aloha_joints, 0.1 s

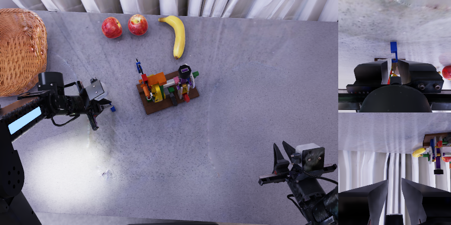R joints -25 36 13 -5 -28 -16, 261 -283 191, 90 12 -42, -13 99 0, 21. L joints 6 129 76 -20 44 67, 446 187 50, 28 -65 -70, 92 39 0, 13. Camera 156 -5 766, 34 -1 -94, -3 -100 0
[0.111, 2.257, 1.322, -0.351, 0.769, 1.169, 0.15, -0.442, 0.622, 0.224, -0.094, -0.496, -0.282, 0.25]

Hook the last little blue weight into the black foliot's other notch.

[0.090, 2.177, 1.334, -0.512, 0.837, 1.270, 0.00, -0.320, 0.818, 0.356, -0.128, -0.594, -0.437, 0.24]
